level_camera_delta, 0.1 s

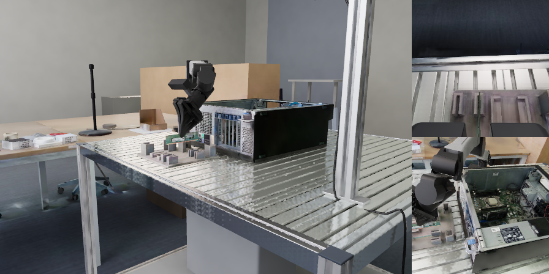R -79 192 1086, -57 68 -47, -62 3 78, 0. Camera 283, 0 18 98, 100 0 0

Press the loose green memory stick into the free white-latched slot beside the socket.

R524433529494500498500
